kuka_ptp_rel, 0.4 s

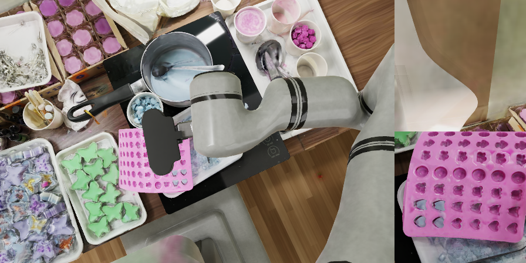R joints 32 82 -126 -121 -121 -96 173, 204 -208 100, -1 1 -100, 96 -26 -1, 21. L joints -22 -115 51 72 131 58 -131, 531 322 150, 80 -23 -56, -28 -96 -1, 66. Camera 164 -171 771, 8 -2 -100, -42 -91 -1

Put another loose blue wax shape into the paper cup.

R: PTP_REL {A1 -1.83, A2 0.51, A3 -1.88, A4 0.63, A5 -2.95, A6 2.33, A7 -1.49}
R: GRIP(21.5)
